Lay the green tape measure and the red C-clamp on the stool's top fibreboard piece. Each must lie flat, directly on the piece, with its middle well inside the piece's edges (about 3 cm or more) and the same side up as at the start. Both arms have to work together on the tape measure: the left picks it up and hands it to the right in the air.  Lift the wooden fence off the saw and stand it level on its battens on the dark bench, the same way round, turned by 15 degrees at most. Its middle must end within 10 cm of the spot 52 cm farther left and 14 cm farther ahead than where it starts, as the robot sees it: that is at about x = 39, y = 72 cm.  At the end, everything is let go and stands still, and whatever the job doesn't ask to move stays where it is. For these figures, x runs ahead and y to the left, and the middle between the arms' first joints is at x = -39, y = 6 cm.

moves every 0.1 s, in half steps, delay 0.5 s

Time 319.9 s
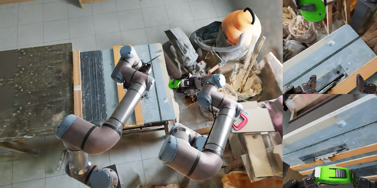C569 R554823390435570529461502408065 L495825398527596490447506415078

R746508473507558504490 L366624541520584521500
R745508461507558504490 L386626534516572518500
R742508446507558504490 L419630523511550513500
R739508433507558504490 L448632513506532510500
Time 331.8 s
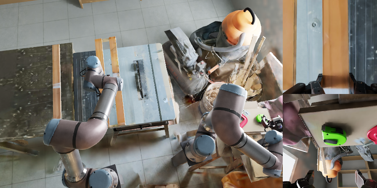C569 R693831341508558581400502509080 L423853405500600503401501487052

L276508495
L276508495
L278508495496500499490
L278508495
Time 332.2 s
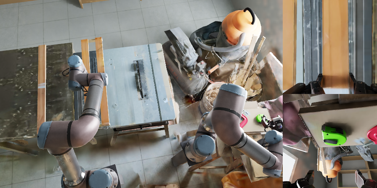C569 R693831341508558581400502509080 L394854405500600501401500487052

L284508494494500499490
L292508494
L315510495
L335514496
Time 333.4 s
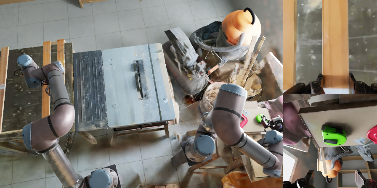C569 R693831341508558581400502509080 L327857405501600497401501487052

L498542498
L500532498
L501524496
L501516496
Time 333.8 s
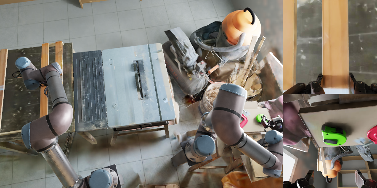C569 R693831341508558581400502509080 L322865405501600497401501487052

L503512497
L503510497
L503510497
L503508497
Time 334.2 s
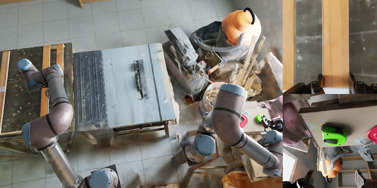C569 R693831341508558581400502509080 L322869405501600497401500487052

L503508497
L503506497
L503504497
hold
hold
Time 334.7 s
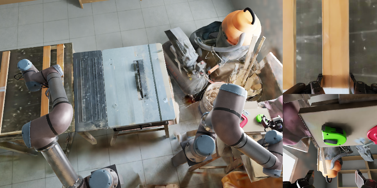C569 R693831341508558581400502509080 L322869405501600497401500487052

hold
hold
L500496502
L500496502
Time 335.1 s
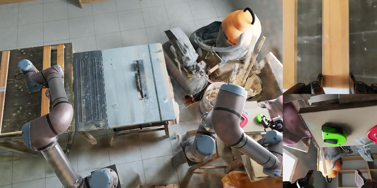C569 R693831341508558581400502509080 L322870405501600497401501487052

L500496502
L500496502
L500496502
L500496502500500502521
L500496502500500502521
L498496502500500500521
L498496502500500500521
L498488502500500500515
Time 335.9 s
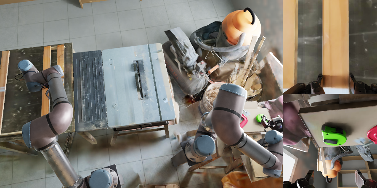C569 R693831341508558581400502509080 L322870404501600496401501487052

L498482500
L498456500
L498432500
L498396500
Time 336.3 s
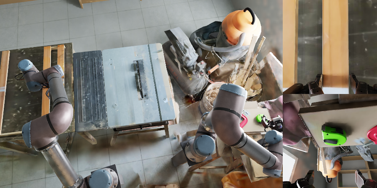C569 R693831341508558581400502509080 L322870405501600496401500487065

L500370500
L500360498
L500362498
L500386498
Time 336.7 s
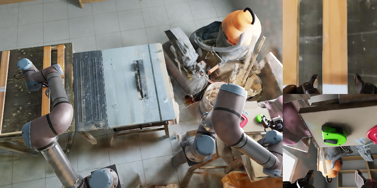C569 R693831341508558581400502509080 L322867405501600496401500487072

L500412498
L500444498
L500468498
L500484498
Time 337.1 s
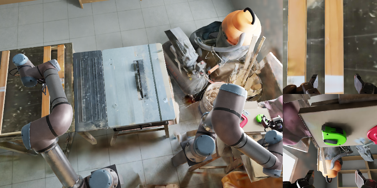C569 R693831341508558581400502509080 L322851405501600496401500487072

L500494498
hold
hold
hold
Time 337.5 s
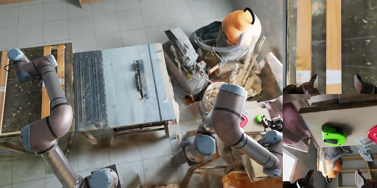C569 R693831341508558581400502509080 L322841405501600496401500487072

L498504500
hold
hold
hold
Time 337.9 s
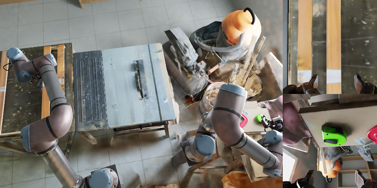C569 R693831341508558581400502509080 L322840405501600497401500487072

hold
hold
hold
hold
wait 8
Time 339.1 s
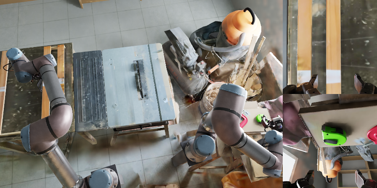C569 R693831341508558581400502509080 L322840405501600496401500487072

hold
hold
hold
hold
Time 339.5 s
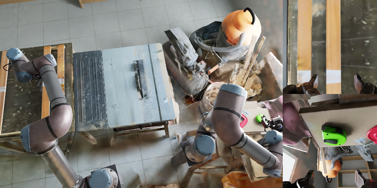C569 R693831341508558581400502509080 L322840405501600496401500487072

hold
hold
hold
hold
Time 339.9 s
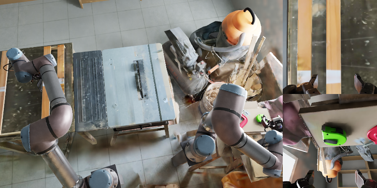C569 R693831341508558581400502509080 L322840405501600496401500487072

done
